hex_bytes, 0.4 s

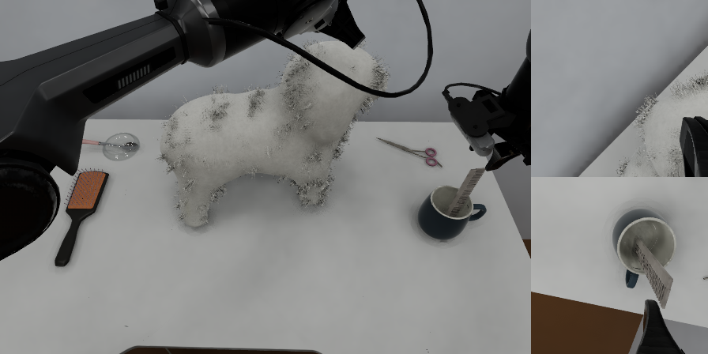R 362 483 422, 3 100 3, -22 -2 97, 40. L 80 268 497, 31 59 75, 69 41 -60, 0. Camera 708, -1 79 62, 100 1 0

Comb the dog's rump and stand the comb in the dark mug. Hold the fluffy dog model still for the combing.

8047F97FD8008008009A7800800800800800800FFF
